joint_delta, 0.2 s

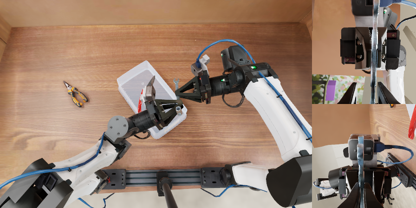R joints 9 87 69 -60 -75 19, 260 -47 273, -8 97 -24, -11 -25 -96, 5. L joints -40 77 19 70 28 -107, 222 -43 271, 36 -92 18, 12 24 96, 23. Camera 62 30 788, 31 -1 -95, -2 -100 0

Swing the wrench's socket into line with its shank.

R500500499504504502495 L465466490482474514499
